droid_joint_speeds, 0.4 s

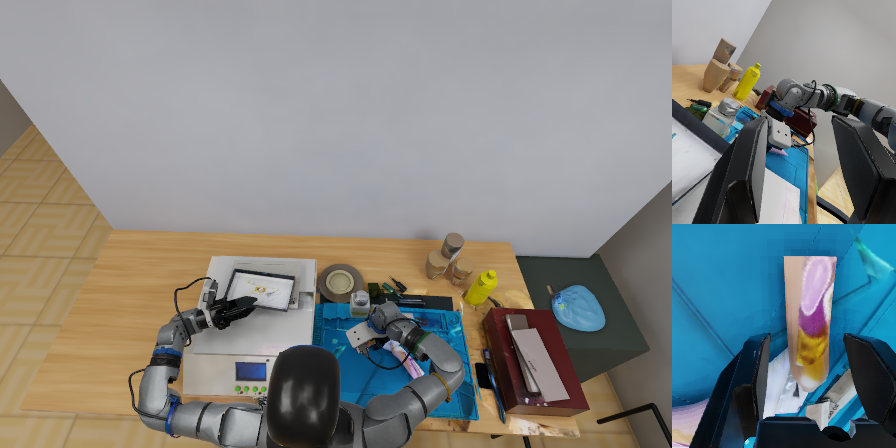R joints -61 -62 63 -7 1 16 71, 260 -150 28, -3 15 -99, 90 44 4, 43. L joints -22 83 -9 9 -98 35 -73, 263 160 244, 24 -95 18, -81 -9 57, 37. Camera -118 -22 1035, 63 -2 -78, 0 -100 3

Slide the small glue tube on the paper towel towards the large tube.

[-0.01, 0.01, 0.00, 0.01, 0.00, 0.01, 0.01, 1.00, 0.00, 0.00, 0.00, 0.00, 0.00, 0.00, 0.00, 0.55]
